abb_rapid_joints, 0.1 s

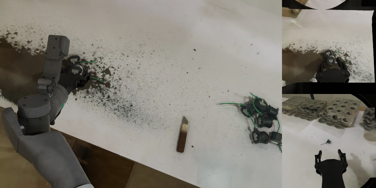R joints 3 45 32 -102 0 58 72, 465 -430 178, 73 33 -60, 39 -92 -3, 72. L joints 28 73 -31 -48 -47 27 -44, 339 780 34, 68 12 -72, 18 -98 0, 53. Camera 113 508 758, 29 11 -95, 30 -95 -1
T_ROB_R: MoveAbsJ [2.8,44.6,32.3,-101.7,-0.4,58.0,71.6], vmax, fine, tool0;
T_ROB_R: g_MoveTo 72.4;
T_ROB_L: MoveAbsJ [28.1,72.7,-30.6,-48.4,-47.4,27.0,-44.1], vmax, fine, tool0;
T_ROB_L: g_MoveTo 52.8;

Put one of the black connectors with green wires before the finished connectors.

T_ROB_L: MoveAbsJ [23.1,73.1,-24.4,-46.1,-48.2,25.5,-43.7], vmax, fine, tool0;
T_ROB_L: g_MoveTo 51.9;
